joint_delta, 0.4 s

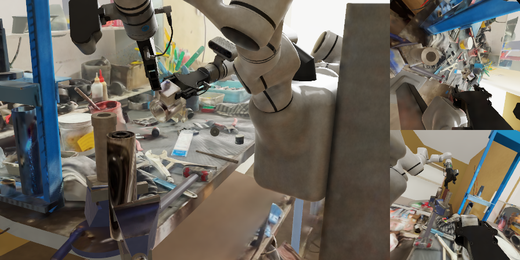R joints 37 105 -84 -99 -79 -67 110, 322 88 212, 7 99 -13, 92 -1 40, 50. L joints 46 -27 31 81 18 102 -219, 207 292 296, 36 -66 -66, 51 -45 73, 61. Camera -332 928 429, 54 -79 -30, -82 -57 0

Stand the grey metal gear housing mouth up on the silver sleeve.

R524597521595605448278460 L539448514583437428399501
